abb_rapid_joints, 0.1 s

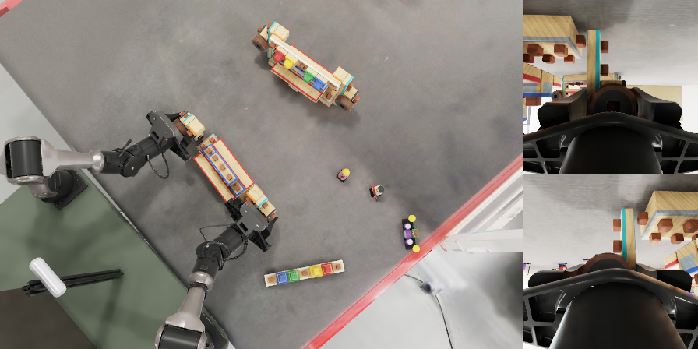R joints 36 98 -41 74 -30 -49, 379 -160 94, 78 0 -62, 0 100 0, 58. L joints -35 100 -37 -56 -34 31, 384 160 96, 87 -2 -49, 2 100 -1, 59. Camera 304 -226 1498, 10 10 -99, 74 -68 0
T_ROB_R: MoveAbsJ [35.8,97.9,-40.5,74.0,-29.7,-48.5], vmax, fine, tool0;
T_ROB_R: g_MoveTo 58.2;
T_ROB_L: MoveAbsJ [-34.8,99.8,-36.9,-55.9,-34.5,30.5], vmax, fine, tool0;
T_ROB_L: g_MoveTo 58.5;

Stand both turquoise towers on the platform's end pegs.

T_ROB_R: MoveAbsJ [36.6,99.3,-40.1,72.1,-31.1,-45.4], vmax, fine, tool0;
T_ROB_R: g_MoveTo 44.5;
T_ROB_L: MoveAbsJ [-35.6,101.2,-36.6,-55.5,-35.8,29.5], vmax, fine, tool0;
T_ROB_L: g_MoveTo 44.5;
